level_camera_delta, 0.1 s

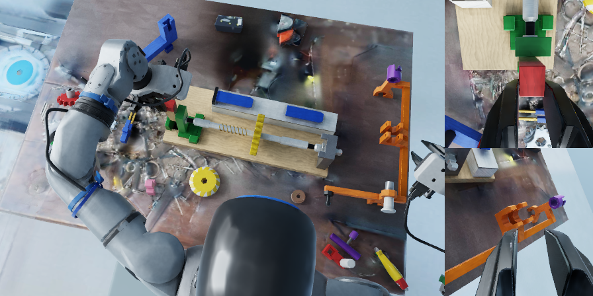R 354 702 226, -32 52 79, 49 -62 61, 23. L -113 743 335, 30 95 -6, -22 1 -97, 18. Camera 859, 0 95 31, 100 0 0

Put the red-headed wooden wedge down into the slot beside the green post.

R500500500500500500499 L504499501503501501487
